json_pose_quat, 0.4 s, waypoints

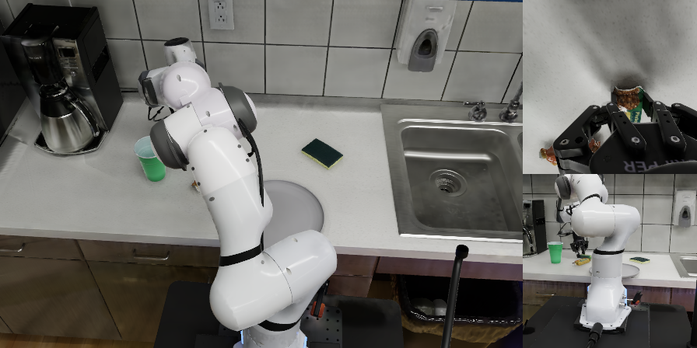R 654 281 13, -7 -12 -99, 84 -54 1, 42. Camera -498 -28 1121, 68 7 -73, 10 -100 0
{"arm": {"position": [0.654, 0.281, 0.013], "rotation": [0.038, 0.877, 0.476, -0.060], "gripper": 0.042}}

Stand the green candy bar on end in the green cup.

{"arm": {"position": [0.651, 0.281, 0.016], "rotation": [0.032, 0.874, 0.481, -0.062], "gripper": 0.022}}
